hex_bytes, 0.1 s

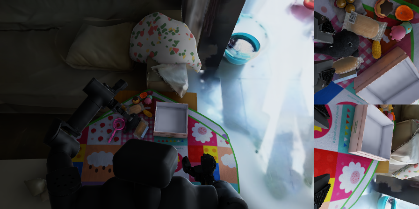R 205 1187 297, -13 61 79, 99 3 14, 82. L -147 1205 510, 45 88 -11, 62 -40 -67, 32. Camera 1307, 1 90 44, 100 -1 0

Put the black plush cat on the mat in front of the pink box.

8008008008008008000008047EC7FE7E98347B132E
